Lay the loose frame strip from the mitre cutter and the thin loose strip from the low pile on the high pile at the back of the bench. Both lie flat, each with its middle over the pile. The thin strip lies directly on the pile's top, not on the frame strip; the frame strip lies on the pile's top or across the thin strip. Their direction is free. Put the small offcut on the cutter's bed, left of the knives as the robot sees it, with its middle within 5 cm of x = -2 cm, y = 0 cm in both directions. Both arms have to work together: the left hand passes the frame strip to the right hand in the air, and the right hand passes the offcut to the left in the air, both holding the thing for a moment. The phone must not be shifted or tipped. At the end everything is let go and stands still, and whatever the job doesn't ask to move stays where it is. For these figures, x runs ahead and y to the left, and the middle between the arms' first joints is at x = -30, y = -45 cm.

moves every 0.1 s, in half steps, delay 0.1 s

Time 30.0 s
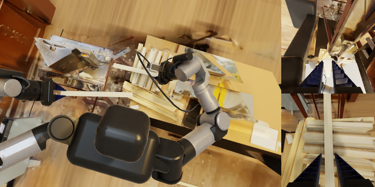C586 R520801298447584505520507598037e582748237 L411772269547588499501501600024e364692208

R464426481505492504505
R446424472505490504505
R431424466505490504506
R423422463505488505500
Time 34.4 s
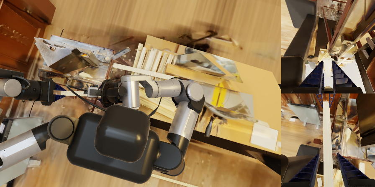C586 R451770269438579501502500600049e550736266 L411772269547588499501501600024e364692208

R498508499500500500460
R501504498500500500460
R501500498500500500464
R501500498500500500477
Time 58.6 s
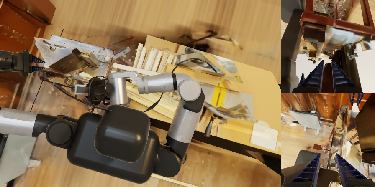C586 R436768271434575500501501600043e544705269 L383778304565576502498499600023e360700249

L486518521
L484518518498500499490
L488512511
L489514509
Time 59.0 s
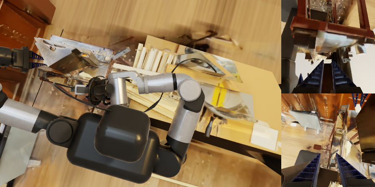C586 R436768271434575500501501600043e544705269 L381781309567574502499499600023e364702260

L495514511501498498490
L497512510
L494514507
L498514508
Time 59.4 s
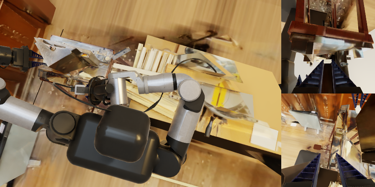C586 R436768271434575500501501600043e544705269 L380783311567574502498499600023e365705263

L498514506
L498510506
L499510504
L501510504
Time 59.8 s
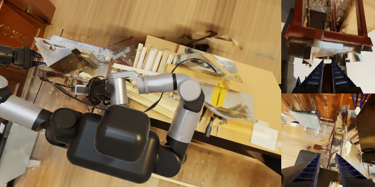C586 R436768271434575500501501600043e544705269 L380786312567574502498499600023e365707264

L501510504
L499510504
L499510504
L501510504
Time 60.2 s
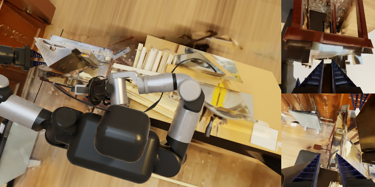C586 R436768271434575500501501600043e544705269 L380788312567574502498499600023e365709265

L501508504
L499508504
L498510506
L499510504
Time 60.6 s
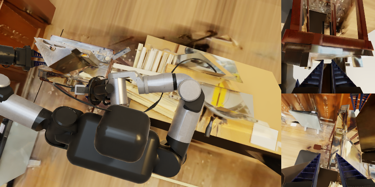C586 R436768271434575500501501600043e544705269 L380789313567574502498499600023e365710266

L499508502
L499506502
L501508504
L501504502500502500514
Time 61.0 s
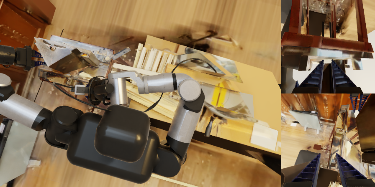C586 R436768271434575500501501600043e544705269 L380791313567574502498499600023e365712266

L501500502500502500514
L499500502500500500512
hold
hold
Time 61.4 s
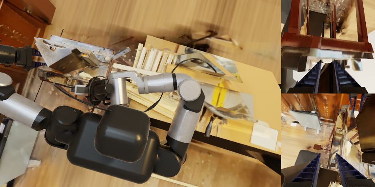C586 R436768271434575500501501600043e544705269 L380791313567574502499499600035e365712267

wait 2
L498496499
L498492499499500504500
L495482496500500506500
L496472499500500506500
L497470497500500508500
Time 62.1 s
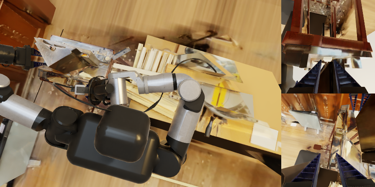C586 R436768271434575500501501600043e544705269 L379789313565576501498500600035e365710265

L498470499500502508500
L497470497500502506500
L497470497500502506500
L497470497500500508500
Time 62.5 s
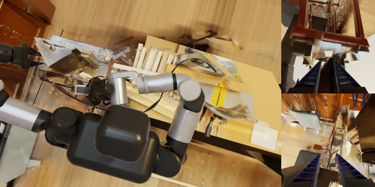C586 R436768271434575500501501600043e544705269 L377784312560580500499500600035e364704262

L498470499500500508500
L498478499
L500484500501502502500
L501492498
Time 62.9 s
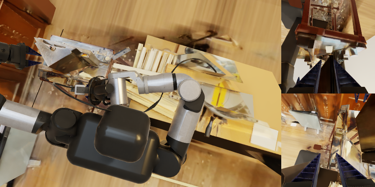C586 R436768271434575500501501600043e544705269 L377779312556583500499501600035e363700259

L502494501
hold
hold
hold
